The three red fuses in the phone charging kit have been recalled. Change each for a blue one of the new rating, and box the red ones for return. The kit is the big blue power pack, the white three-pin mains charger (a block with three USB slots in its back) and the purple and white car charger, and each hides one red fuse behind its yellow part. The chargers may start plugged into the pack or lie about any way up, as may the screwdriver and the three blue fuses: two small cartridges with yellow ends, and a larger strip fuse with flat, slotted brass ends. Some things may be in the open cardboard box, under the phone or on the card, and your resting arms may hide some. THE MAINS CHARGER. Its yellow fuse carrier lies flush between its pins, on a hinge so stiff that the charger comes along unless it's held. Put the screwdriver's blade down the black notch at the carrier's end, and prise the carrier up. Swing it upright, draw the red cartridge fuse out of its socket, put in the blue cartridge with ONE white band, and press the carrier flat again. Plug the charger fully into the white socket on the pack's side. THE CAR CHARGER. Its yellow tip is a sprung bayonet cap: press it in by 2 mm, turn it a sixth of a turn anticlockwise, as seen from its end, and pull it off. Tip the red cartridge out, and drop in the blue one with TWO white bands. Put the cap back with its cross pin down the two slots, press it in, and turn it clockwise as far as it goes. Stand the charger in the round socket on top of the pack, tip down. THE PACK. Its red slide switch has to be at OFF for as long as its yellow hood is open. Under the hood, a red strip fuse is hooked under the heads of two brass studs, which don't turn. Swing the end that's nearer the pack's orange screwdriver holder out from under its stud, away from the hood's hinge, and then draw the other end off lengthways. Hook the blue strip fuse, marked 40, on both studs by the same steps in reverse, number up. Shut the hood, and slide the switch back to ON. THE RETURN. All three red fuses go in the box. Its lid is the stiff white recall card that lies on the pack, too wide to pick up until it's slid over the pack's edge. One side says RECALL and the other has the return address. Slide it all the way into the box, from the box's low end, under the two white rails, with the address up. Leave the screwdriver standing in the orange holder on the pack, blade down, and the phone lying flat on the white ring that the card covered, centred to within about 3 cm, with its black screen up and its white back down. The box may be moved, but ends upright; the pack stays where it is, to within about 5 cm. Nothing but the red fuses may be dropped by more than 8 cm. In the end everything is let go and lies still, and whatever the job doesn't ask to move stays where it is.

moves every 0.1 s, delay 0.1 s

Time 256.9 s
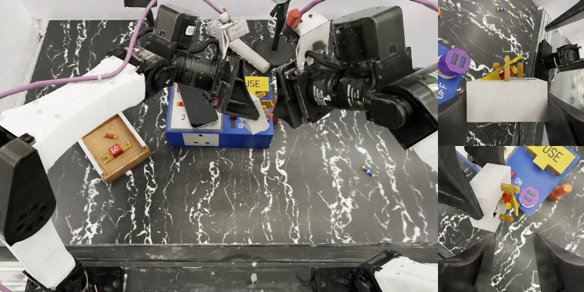C565 R529615328451568554579508561044 L518625331593535495521433429072

R493512510
R495507507
R497500503
R499497501
